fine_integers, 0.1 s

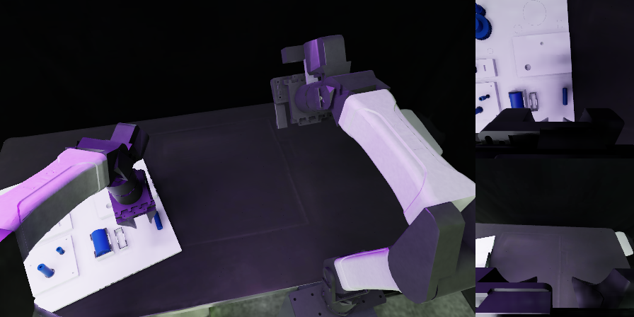R 336 -249 222, 74 1 -67, 0 -100 -1, 73. L 245 130 82, 24 2 -97, 14 -99 1, 31. Camera -131 8 719, 61 -16 -78, -25 -97 0
33590,-24852,22245,-28645,29,-12668,7307,24513,12959,8162,-31074,-2146,-3847,3089

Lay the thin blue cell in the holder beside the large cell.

33591,-24852,22237,-28653,33,-12648,7319,25328,11267,6991,-30889,-2525,-4114,3086
